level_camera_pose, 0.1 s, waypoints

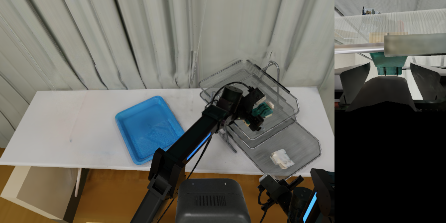R 259 896 321, -16 50 85, -75 49 -43, 4. L 237 770 538, 77 55 34, -40 -1 92, 66. Camera 956, -11 80 60, 99 14 0
R565724330484550585425549457004 L559693384577555534460499592066

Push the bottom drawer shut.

R565724330485550585424550458000 L559695383577556531461503592067
